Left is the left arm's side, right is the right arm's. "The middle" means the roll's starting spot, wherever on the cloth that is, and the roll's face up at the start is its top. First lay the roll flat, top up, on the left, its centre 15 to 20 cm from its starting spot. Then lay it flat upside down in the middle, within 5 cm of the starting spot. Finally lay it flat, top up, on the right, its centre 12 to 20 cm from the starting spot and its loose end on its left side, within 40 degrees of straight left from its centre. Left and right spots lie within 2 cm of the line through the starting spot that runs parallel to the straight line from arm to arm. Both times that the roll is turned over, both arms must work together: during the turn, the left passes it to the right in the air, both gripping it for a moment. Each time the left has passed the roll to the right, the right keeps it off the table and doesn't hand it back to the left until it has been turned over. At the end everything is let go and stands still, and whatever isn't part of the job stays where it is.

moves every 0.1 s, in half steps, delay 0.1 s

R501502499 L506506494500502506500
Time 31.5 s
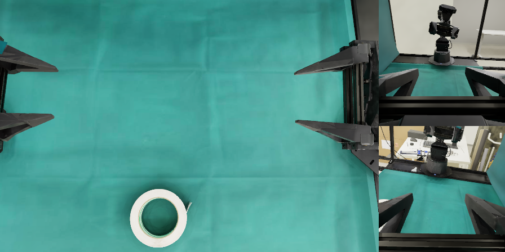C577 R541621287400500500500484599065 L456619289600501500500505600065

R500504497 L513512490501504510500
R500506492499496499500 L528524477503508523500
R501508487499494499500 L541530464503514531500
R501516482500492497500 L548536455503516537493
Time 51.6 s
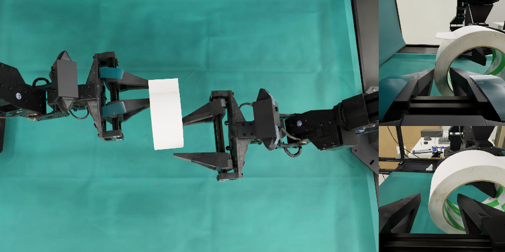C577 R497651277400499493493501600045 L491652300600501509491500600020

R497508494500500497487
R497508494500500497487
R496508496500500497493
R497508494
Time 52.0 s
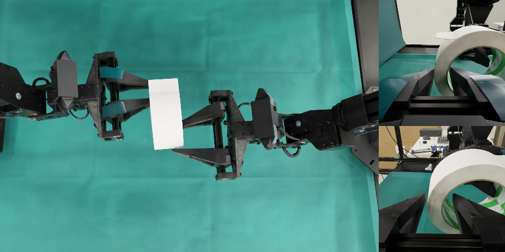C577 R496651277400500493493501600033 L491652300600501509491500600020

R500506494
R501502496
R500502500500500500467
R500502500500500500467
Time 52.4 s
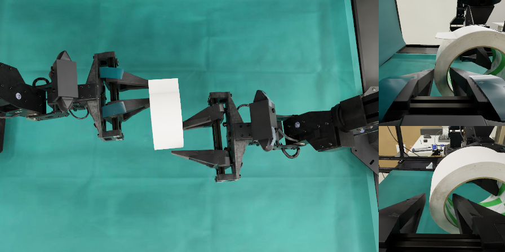C577 R496652276400500493493501600026 L491652300600501509491500600020

R500500500500500500480
R501500501500500500480
R501500501500500500480
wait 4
L500502500500500500526
L500502500500500500526
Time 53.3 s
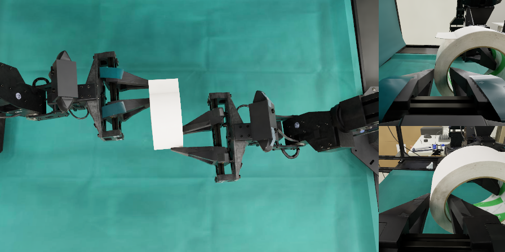C577 R496652276400501493493501600019 L491652300600501509491500600024

L500502500500500500521
L500504500
L501504499
L500504500
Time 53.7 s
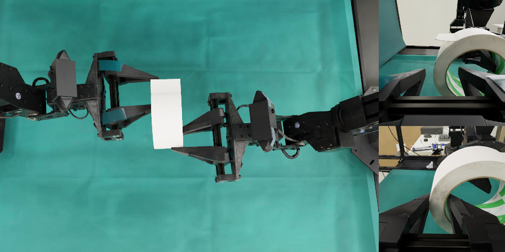C577 R496652276400501493493501600019 L491651300600500509491500600045

L500504500
R499498501499500499490 L486504497
R499498501496500496490 L473504496
R500498500490500487490 L448502487499502504500
R501494499487500482490 L428496482494502506500
R501488499490500484490 L439498482494502506500
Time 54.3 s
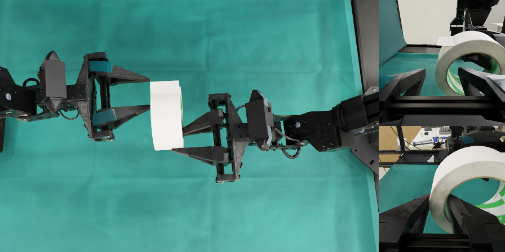C577 R496654276401507492493505600019 L485651299600501510490501600045

R499488496486500480490 L439500473487506516500
R496488490480500475490 L435502466480508526500
R490490482477500469490 L431500456476510530500
R487488476479500468490 L432502449475512534500
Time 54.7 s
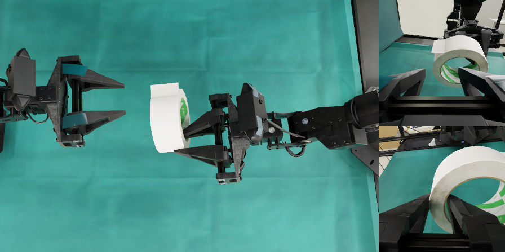C577 R497656275403523492496517598019 L474649295599511507492509599045

R486490469479500465490 L433504445475514537500
R484488462477500466490 L438504444476514538500
R480490458480502466490 L442504439480516540500
R479490456480502466490 L447500437482516541500
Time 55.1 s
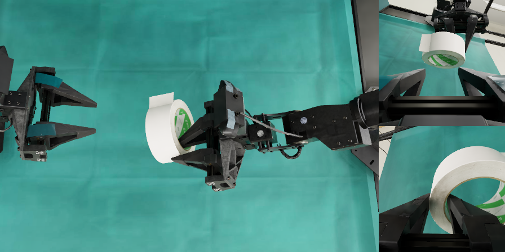C577 R496659271411545489504531595019 L463648286595530496496525597045

R477492452480504466490 L454490435483516540500
R477500452483506463490 L457484432483516540500
R474508449484508462490 L460482432485516541500
R474512446489508460490 L462482431487516541500
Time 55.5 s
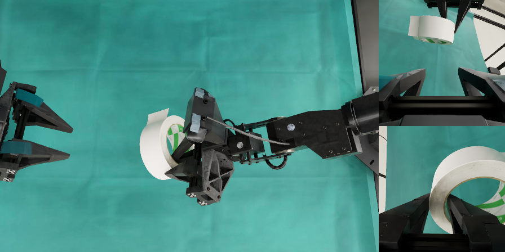C577 R494661264425565485519542588019 L452647273583553481497538593045

R474514446493506462490 L467482434490516538500
R473516445491508460490 L471482438493514538500
R474516446491512460490 L480486455496510530500
R474516446491514460490 L489490466499506521500
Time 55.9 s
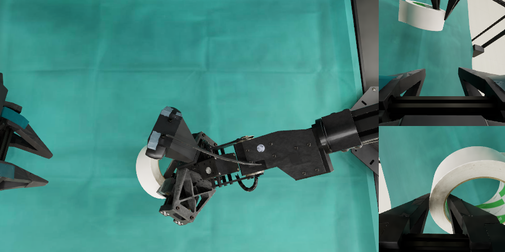C577 R490666256444581486536540584019 L446644263568568472495543590045

R476518445494516460490 L499494482500502511500
R477520446496516462490 L501498490503502506500
R477518449500518463490 L506498494
R480520452500518463490 L506498494
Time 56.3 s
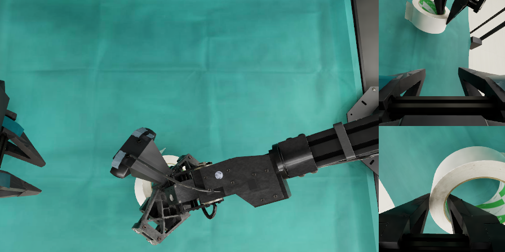C577 R488672248462592488553532579019 L445644261565570471493543590045

R481522456503518463490 L507498496
R483520458504520465490 L507498496
R486520466506520466490 L503498497
R487516468507520470490
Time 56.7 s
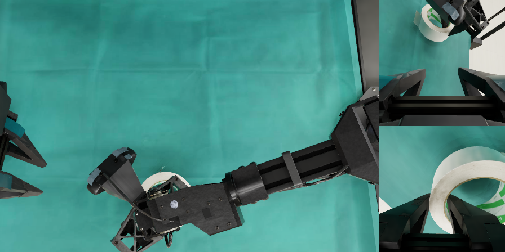C577 R485679242484599494569515571019 L446643261564571471493543590045

R491516472506516477490
R493510479504512484490
R496504482503506489490
R494498486501504496490
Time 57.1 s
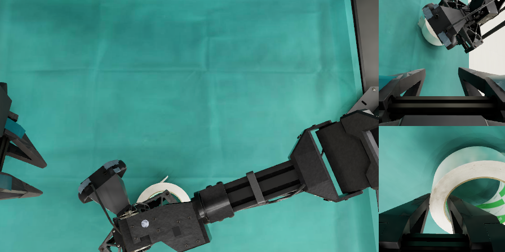C577 R484685239499600499577502564019 L446643261564571471494542590045

R496494487
R496494487500502500490
R496494487
R497494489
